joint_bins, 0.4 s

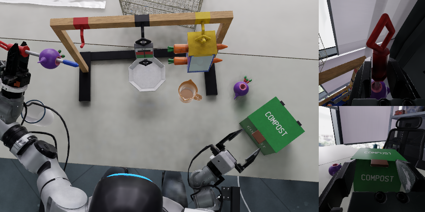R joints 15 -21 16 -27 4 -8 -66, 216 -277 111, 69 -71 14, -72 -69 2, 61. L joints -48 43 59 51 -94 77 -24, 357 312 287, 73 -29 62, -57 24 79, 18. Camera 86 -43 927, 24 2 -97, 10 -100 0

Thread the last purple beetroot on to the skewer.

97 129 133 96 150 204 135 220 128 128 128 128 128 128 128 2
